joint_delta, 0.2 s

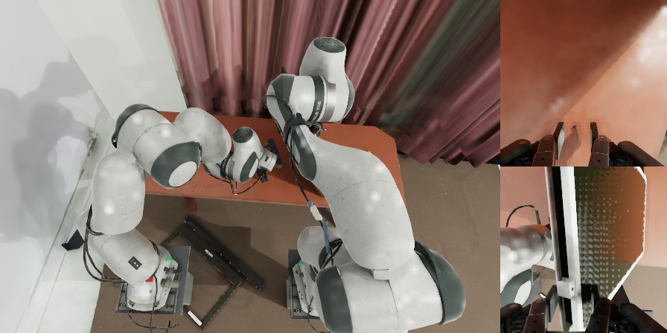R joints -7 -39 20 -138 17 100 4, 338 -173 394, -2 8 -100, 1 -100 -8, 42. L joints -38 26 -9 -134 -26 173 50, 385 -102 31, 7 -26 -96, -95 -32 2, 33. Camera -180 -41 1171, 47 0 -88, 3 -100 2

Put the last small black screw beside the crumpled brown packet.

R500511500512499509493461 L471511526510510506475501
